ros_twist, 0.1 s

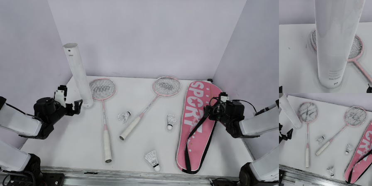R 378 -400 87, 88 -5 -46, 9 99 6, 93. L 359 368 129, 95 -13 -27, -13 -99 2, 93. Camera -174 7 670, 75 1 -66, 3 -100 2

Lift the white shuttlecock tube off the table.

right_twist: {linear: {x: 0.000, y: 0.000, z: 0.000}, angular: {x: 0.00, y: 0.00, z: 0.00}}
right_gripper: {position: 0.093}
left_twist: {linear: {x: 0.003, y: -0.030, z: 0.230}, angular: {x: -0.02, y: -0.53, z: -0.02}}
left_gripper: {position: 0.093}
